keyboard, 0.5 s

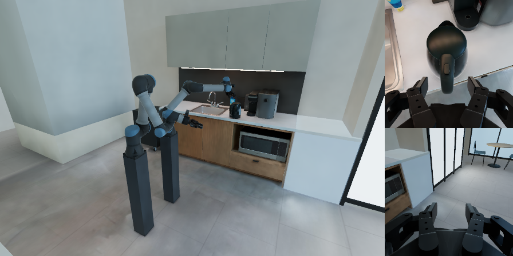R 68 545 1447, 93 36 -6, -5 -2 -100, 45. L 504 512 2397, 36 86 37, 70 1 -71, 62. Camera 796, 0 36 93, 100 0 0

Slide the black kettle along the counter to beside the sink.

esc
